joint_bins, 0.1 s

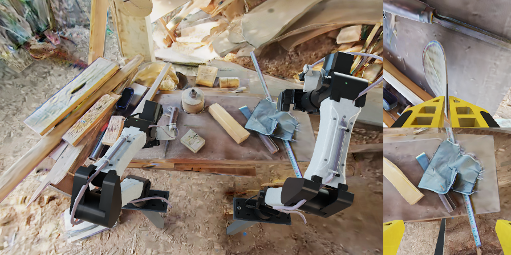R joints -14 78 97 -83 -5 -11, 277 -282 305, 46 -2 -89, -2 -100 2, 94. L joints -9 62 37 -43 -9 70, 236 222 83, 39 10 -92, -89 -21 -40, 3. Camera -179 33 893, 50 3 -86, 9 -100 2

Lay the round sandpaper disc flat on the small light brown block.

128 128 128 128 128 128 255 128 128 128 128 128 128 0
